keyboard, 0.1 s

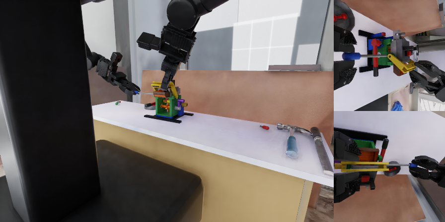R 0 68 736, -15 62 77, 37 -68 63, 21. L -163 127 889, 76 50 -42, -51 5 -86, 16. Camera 231, 0 25 97, 100 0 0

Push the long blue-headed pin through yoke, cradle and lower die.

R> x21 L> d1 s1 x16
